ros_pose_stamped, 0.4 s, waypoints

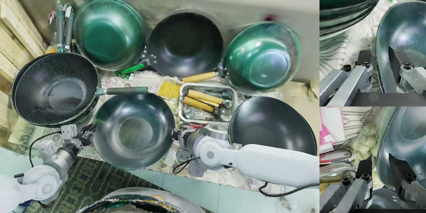R 395 -14 89, 39 39 -83, -12 92 37, 21. L 359 307 92, 81 -11 -58, 11 -94 34, 22. Camera 131 -7 939, 39 7 -92, 19 -98 0
right_pose: {position: {x: 0.3948, y: -0.0135, z: 0.0889}, orientation: {x: -0.017, y: 0.958, z: 0.199, w: 0.208}}
right_gripper: {position: 0.0212}
left_pose: {position: {x: 0.3586, y: 0.3067, z: 0.0921}, orientation: {x: 0.878, y: 0.127, z: 0.443, w: 0.127}}
left_gripper: {position: 0.0216}

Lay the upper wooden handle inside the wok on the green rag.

right_pose: {position: {x: 0.4207, y: -0.0440, z: 0.1293}, orientation: {x: 0.082, y: 0.961, z: 0.204, w: 0.167}}
right_gripper: {position: 0.0235}
left_pose: {position: {x: 0.3460, y: 0.3074, z: 0.1374}, orientation: {x: 0.887, y: 0.031, z: 0.426, w: 0.175}}
left_gripper: {position: 0.0218}
